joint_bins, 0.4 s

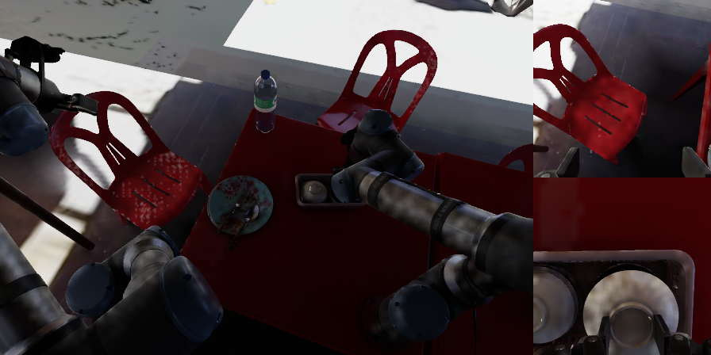R joints -57 -88 -129 -53 90 28, 409 -283 87, 0 0 -100, 8 -100 0, 42. L joints -43 -52 -110 -87 70 41, 368 450 423, 48 1 -88, 2 -100 0, 87. Camera -124 -36 974, 52 3 -85, 6 -100 1

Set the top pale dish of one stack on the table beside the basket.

128 111 148 125 128 128 83 128 128 128 128 128 128 254
